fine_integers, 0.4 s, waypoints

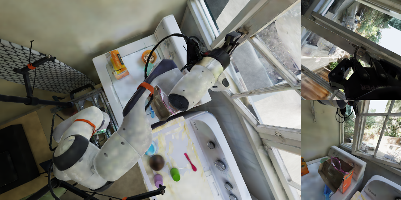R 752 34 657, 90 36 -24, 4 48 88, 40. Camera 358 -79 1171, 3 7 -100, 92 -40 0
75181,3405,65689,7107,18073,10405,3972

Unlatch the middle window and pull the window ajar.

72382,2354,66724,7065,18097,10493,8352
